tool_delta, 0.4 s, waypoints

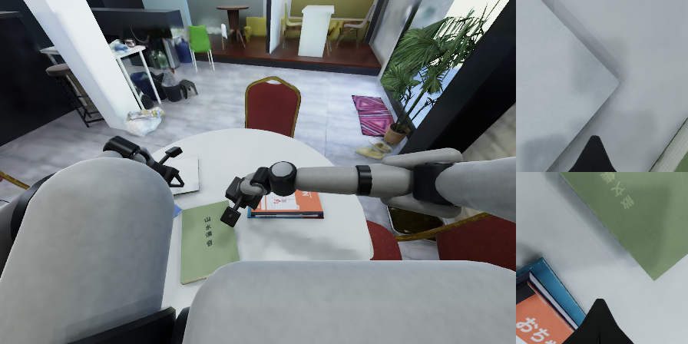R -62 516 347, -27 95 18, -87 -32 38, 0. L -291 526 441, 46 87 19, 80 -31 -52, 0. Base. Camera 590, 0 72 69, 100 0 0

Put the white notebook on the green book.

R558562517503504514500 L480444467495494509500 B500500501
